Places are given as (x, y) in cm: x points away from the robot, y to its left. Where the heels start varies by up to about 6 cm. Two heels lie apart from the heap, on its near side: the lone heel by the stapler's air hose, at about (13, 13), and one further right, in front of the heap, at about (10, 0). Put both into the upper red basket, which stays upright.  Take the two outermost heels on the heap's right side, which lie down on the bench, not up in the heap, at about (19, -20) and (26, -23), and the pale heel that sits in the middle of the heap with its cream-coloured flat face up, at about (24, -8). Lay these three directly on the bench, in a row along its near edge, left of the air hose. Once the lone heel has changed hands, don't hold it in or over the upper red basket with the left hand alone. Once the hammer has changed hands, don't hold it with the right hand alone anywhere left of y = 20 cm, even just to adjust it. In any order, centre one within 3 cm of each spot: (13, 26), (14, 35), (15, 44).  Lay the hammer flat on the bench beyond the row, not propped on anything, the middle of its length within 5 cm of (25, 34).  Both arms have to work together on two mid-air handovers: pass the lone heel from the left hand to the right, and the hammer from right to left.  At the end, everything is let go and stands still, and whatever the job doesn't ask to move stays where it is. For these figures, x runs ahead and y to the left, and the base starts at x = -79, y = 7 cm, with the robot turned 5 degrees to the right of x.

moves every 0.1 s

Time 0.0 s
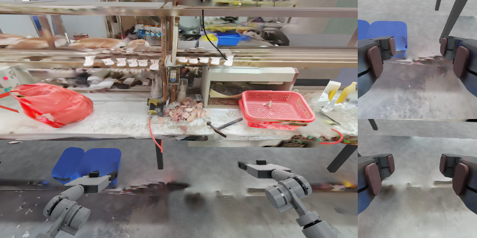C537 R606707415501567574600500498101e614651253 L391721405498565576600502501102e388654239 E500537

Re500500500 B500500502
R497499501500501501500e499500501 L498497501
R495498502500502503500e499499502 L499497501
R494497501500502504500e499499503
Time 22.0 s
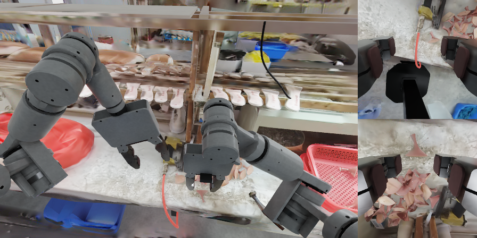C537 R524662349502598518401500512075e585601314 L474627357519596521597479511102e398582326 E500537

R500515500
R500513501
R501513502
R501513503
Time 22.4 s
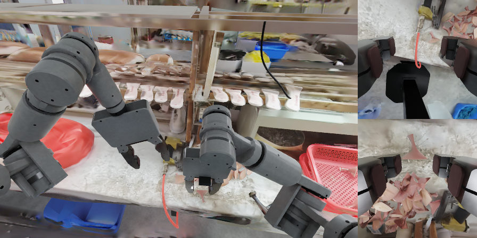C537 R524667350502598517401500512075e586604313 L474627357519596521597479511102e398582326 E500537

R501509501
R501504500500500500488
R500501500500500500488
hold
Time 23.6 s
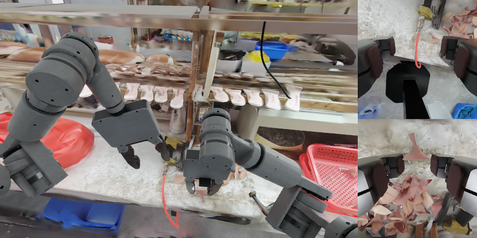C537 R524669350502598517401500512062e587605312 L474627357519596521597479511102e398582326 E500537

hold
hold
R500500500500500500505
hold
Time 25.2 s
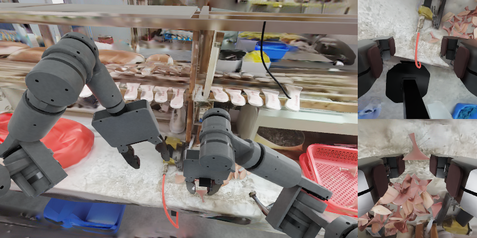C537 R524669350502598517401500512062e587605312 L474627357519596521597479511102e398582326 E500537

R500500500500500500505
hold
hold
R500500500500500500505
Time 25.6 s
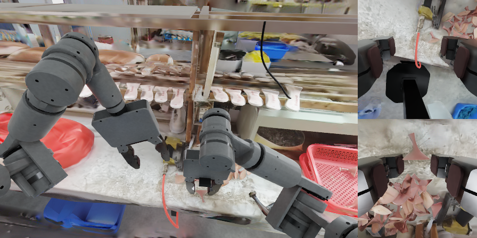C537 R524669350502598517401500512064e587605312 L474627357519596521597479511102e398582326 E500537

hold
hold
hold
hold
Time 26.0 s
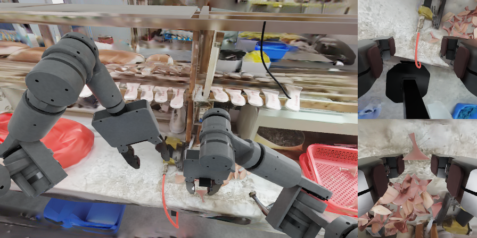C537 R524669350502598517401500512062e587605312 L474627357519596521597479511102e398582326 E500537

hold
hold
hold
hold
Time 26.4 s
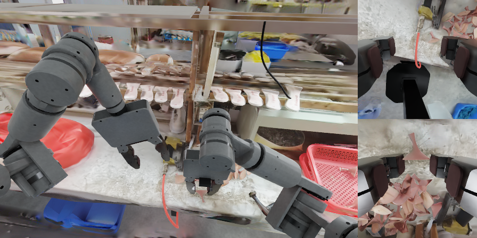C537 R524669350502598517401500512062e587605312 L474627357519596521597479511102e398582326 E500537

hold
hold
hold
R500500500500500500495
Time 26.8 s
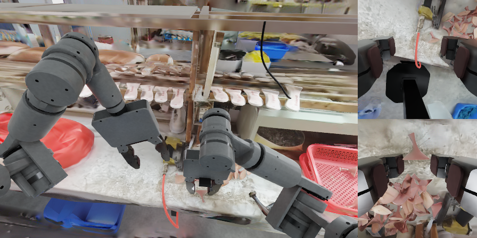C537 R524669350502598517401500512061e587605312 L474627357519596521597479511102e398582326 E500537

R500499500500500500494
R500500500500500500496
R500501500500500500494e496504497
R500500500500500500506e496504497
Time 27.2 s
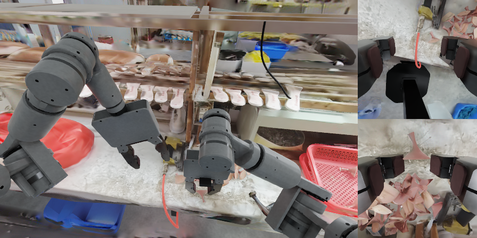C537 R524669350502598518401500512048e586605312 L474627357519596521597479511102e398582326 E500537

hold
R501482497500500500505
R501464495
R503462497504496499500
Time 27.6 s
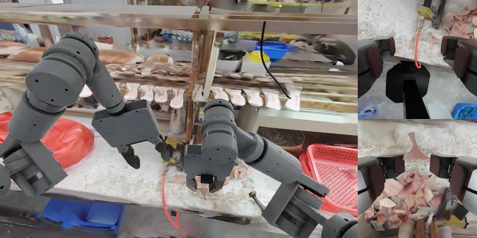C537 R525660349503598518401501511048e584602313 L474627357519596521597479511102e398582326 E500537

R507467498507492497500
R511472499508490496500
R513473501509489496500
R514474501510489496500
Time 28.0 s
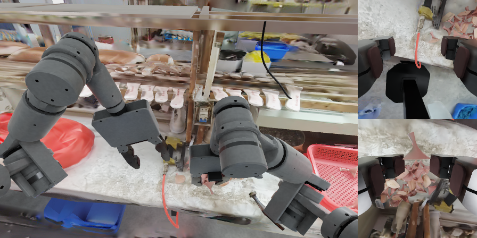C537 R530648348504595530400506497048e584599315 L474627357519596521597479511102e398582326 E500537

R515475501510490496500e497504497
R508486501505494498500e495506496
R499497498
hold
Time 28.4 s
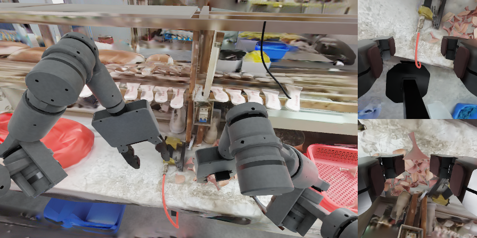C537 R533643349505593537401509490048e584599315 L474627357519596521597479511102e398582326 E500537

hold
hold
R504500501e502502500
R513501504498499499500e510502502
R526501507495497499500e521502504
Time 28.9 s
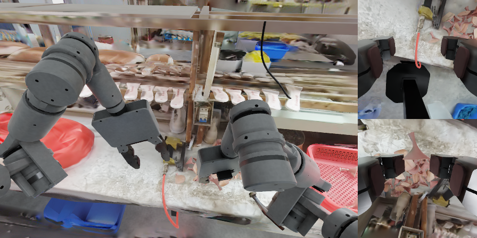C537 R536643349505594535401510487048e587599315 L474627356519596521597479511102e398582326 E500537

R538501510494496500500e532503504
R549499512493495501500e542503504
R557497512493494501500e549502503
R563494512493493502500e554501500
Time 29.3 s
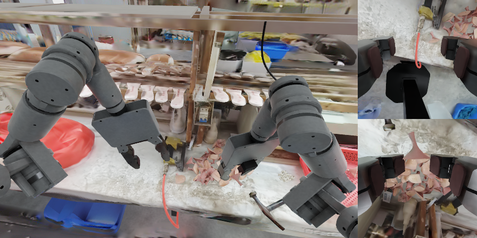C537 R557643354501597525403507476048e604600316 L474627357519596521597479511102e398582326 E500537

R567490510494492504500e558500496
R569486507496491506500e560500492
R569483505499490506500e561499487
R568480502501491506500e559497484
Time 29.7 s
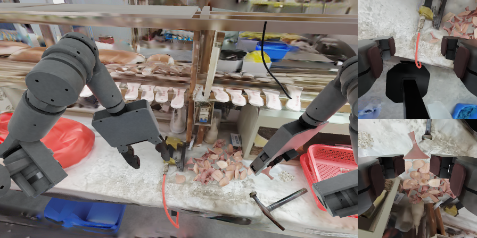C537 R585637356490598520408499460048e629600312 L474627357519596521597479511102e398582326 E500537

R565477499503491506500e555496481
R561476497505491506500e550496479
R555476496507492505500e544496478
R547477494507493503500e537495479
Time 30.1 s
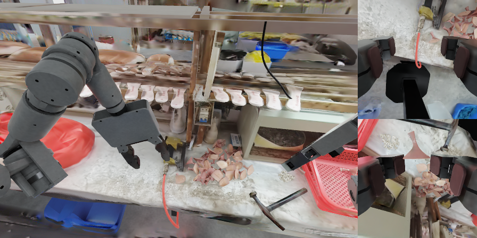C537 R609627354480595525415496447048e648598304 L474627357519596521597479511102e398582326 E500537

R539480494506494502500e530495482
R529485495505496501500e521497486
R517492496503498501500e512499491
R506497499e505501496
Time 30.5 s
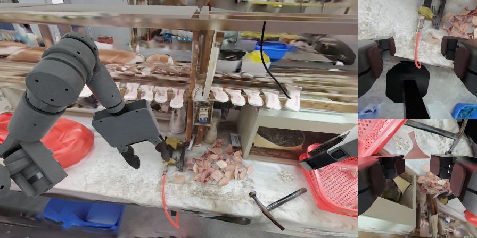C537 R619621352477593529419498442048e657596299 L474627357519596521597479511102e398582326 E500537

hold
hold
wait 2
R506501500501500499500e504500496
R522502502502499496500e515498486
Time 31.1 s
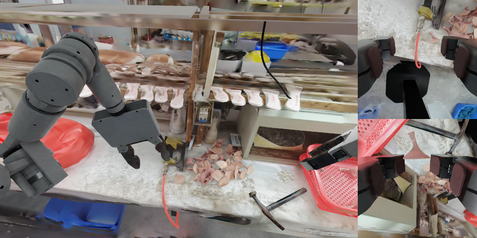C537 R621621353477593530419500441048e659596297 L474627356519596521597479511102e398582326 E500537

R542503503503498493500e528494475
R559503502504498490500e537492464
R570503499504499488500e540489457
R574502495504499487500e538487454
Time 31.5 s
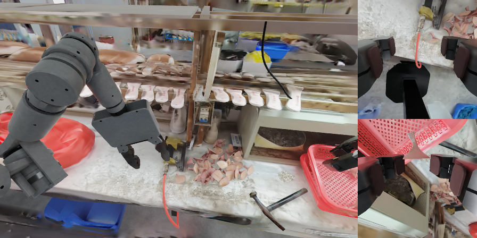C537 R646622354490593536423516438048e673592283 L474627356519596521597479511102e398582326 E500537

R570500492502498487500e532486456
R558499491501499489500e524486464
R537499493501500493500e514492476
R515501496500500497500e505497490
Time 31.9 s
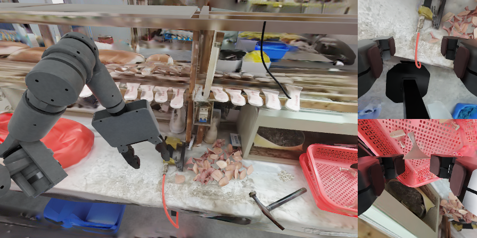C537 R666622351502593538427527437048e682588270 L474627356519596521597479511102e398582326 E500537

R503501499
hold
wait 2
R498530506494499501500e494509505
R496593510482497501500e483528510
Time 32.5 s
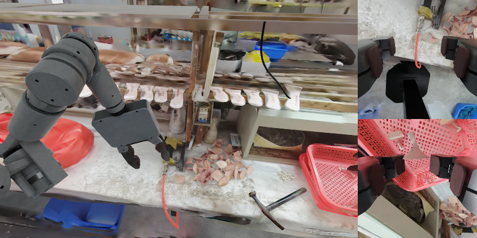C537 R666632353501595531428522434048e680590270 L474627356519596521597479511102e398582326 E500537

R496611502479496499500e480533509
R496562495489498499500e489519503
R498515497
hold
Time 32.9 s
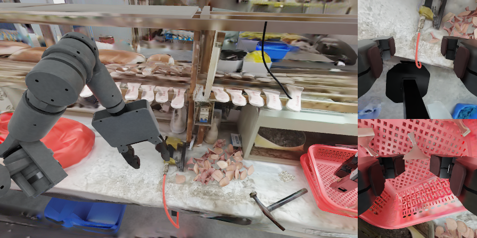C537 R665655353501598517430513430048e676598272 L474627356519596521597479511102e398582326 E500537

hold
hold
hold
R500499500500500500528
R500499500500500500528
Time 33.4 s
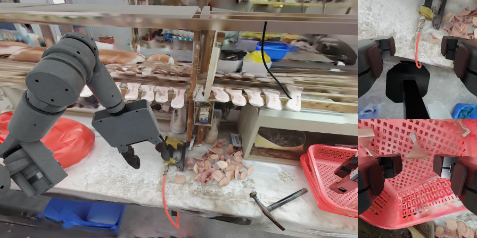C537 R665655353501598517430513430070e676598272 L474627356519596521597479511102e398582326 E500537

R500500500500500500508
hold
hold
hold
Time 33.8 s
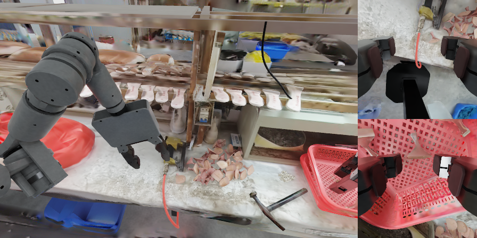C537 R665654353501598517430513430072e676597273 L474627356519596521597479511102e398582326 E500537

R500479496e496495512
R500458491e495487521
R498454490502493500500
R498460488504486498500
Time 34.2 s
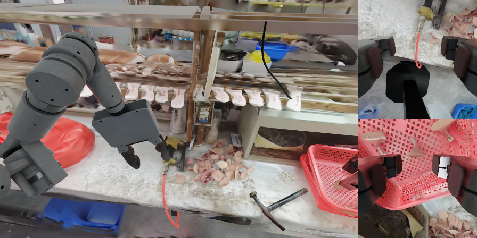C537 R664640348500598518436514425072e676593277 L474627356519596521597479511102e398582326 E500537

R500462485505485497484
R500463484506484498481
R501478491504491499500
R501494498501499499506e497501504
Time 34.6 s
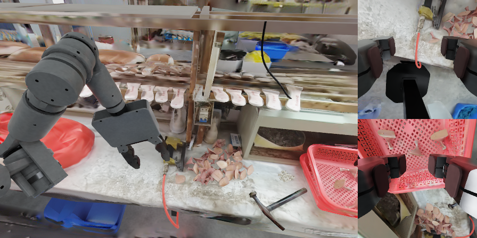C537 R665628343500597524449521417054e679590275 L474627356519596521597479510102e398582326 E500537

Re496503506
hold
R500500500500500500506
hold
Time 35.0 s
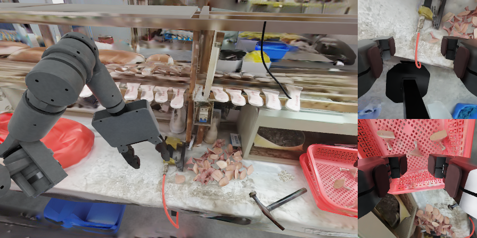C537 R664628343500597524449521416051e678590276 L474627356519596521597479511102e398582326 E500537

hold
R500500500500500500506
hold
hold
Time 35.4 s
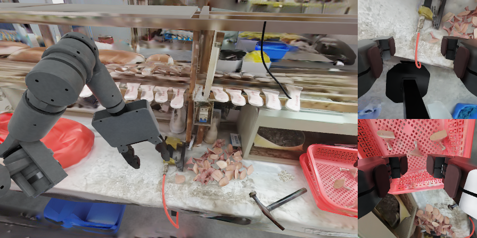C537 R664628343500597524449521416052e678590276 L474627356519596521597479511102e398582326 E500537

R500500500500500500506
hold
hold
hold
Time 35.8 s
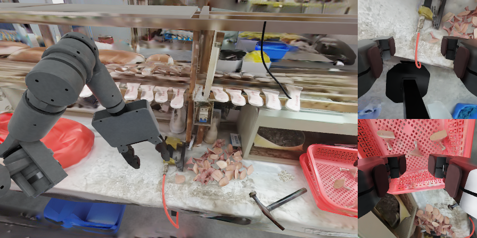C537 R664628343500597524449521416054e678590276 L474627356519596521597479511102e398582326 E500537

hold
hold
hold
hold
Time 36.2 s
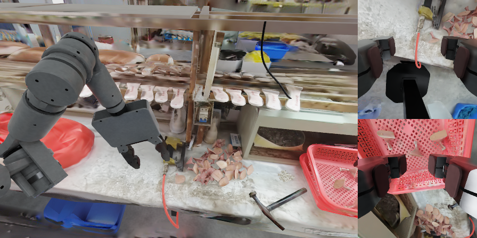C537 R664628343500597524449521416052e678590276 L474627356519596521597479511102e398582326 E500537

hold
hold
hold
hold
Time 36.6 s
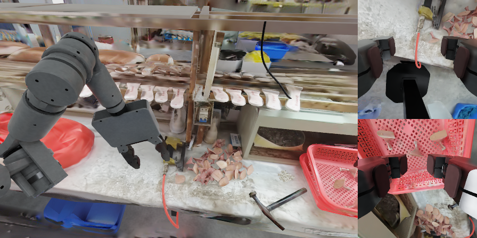C537 R664628343500597524449521416052e678590276 L474627356519596521597479511102e398582326 E500537

hold
hold
hold
hold
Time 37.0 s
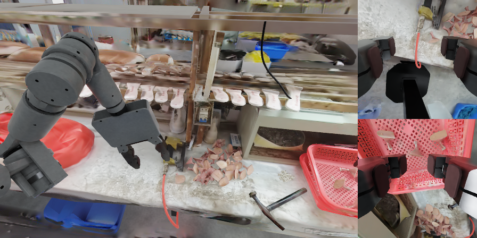C537 R664628343500597524449521416054e678590276 L474627356519596521597479511102e398582326 E500537

hold
hold
hold
R500500500500500500505
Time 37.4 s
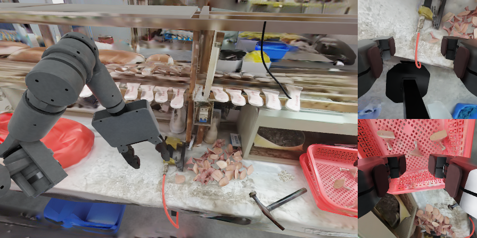C537 R664628343500597524449521416054e678590276 L474627356519596521597479511102e398582326 E500537

hold
hold
R500500500500500500506
hold
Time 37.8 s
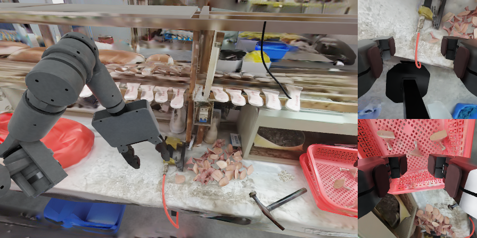C537 R664628343500597524449521416051e678590276 L474627356519596521597479511102e398582326 E500537

hold
R500500500500500500506
hold
hold
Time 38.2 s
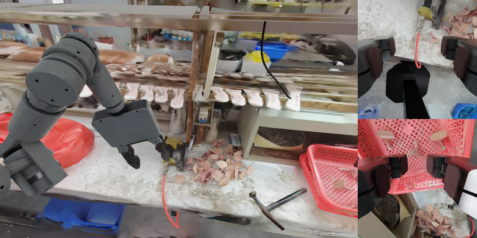C537 R664628343500597524449521416052e678590276 L474627356519596521597479511102e398582326 E500537

R500500500500500500507
hold
hold
R500500500500500500506
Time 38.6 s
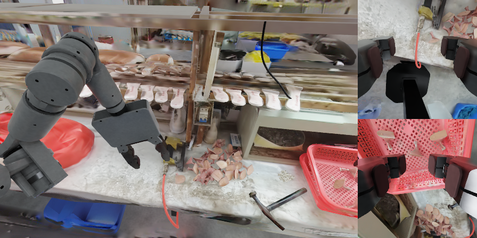C537 R664628343500597524449521416055e678590276 L474627356519596521597479511102e398582326 E500537

hold
hold
R500500500500500500505
hold
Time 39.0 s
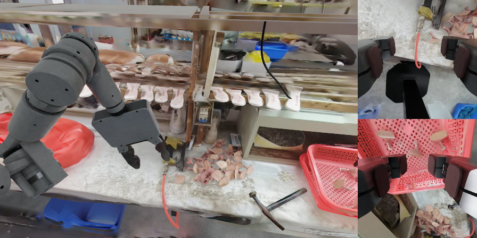C537 R664628343500597524449521416051e678590276 L474627356519596521597479511102e398582326 E500537

hold
R500500500500500500505
hold
hold
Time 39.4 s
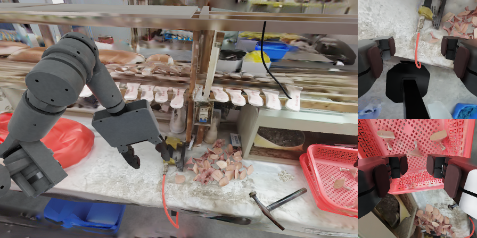C537 R664628343500597524449521416051e678590276 L474627356519596521597479511102e398582326 E500537

R500500500500500500505
hold
hold
hold
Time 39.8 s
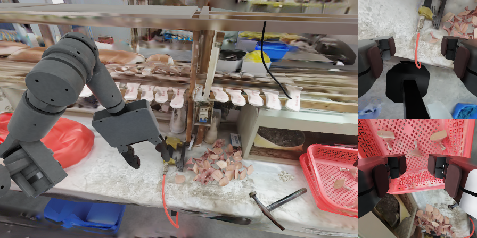C537 R664628343500597524449521416054e678590276 L474627356519596521597479511102e398582326 E500537

hold
hold
hold
hold
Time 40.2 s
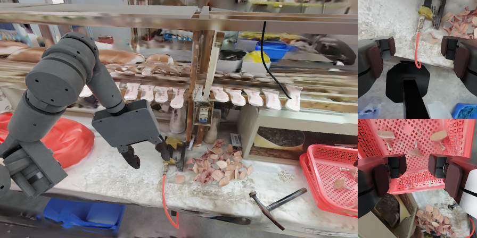C537 R664628343500597524449521416053e678590276 L474627356519596521597479511102e398582326 E500537

hold
hold
hold
hold
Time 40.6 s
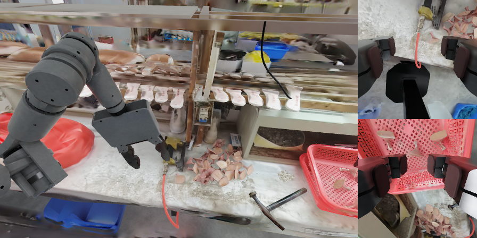C537 R664628343500597524449521416051e678590276 L474627356519596521597479511102e398582326 E500537

hold
R500500500500500500505
hold
hold
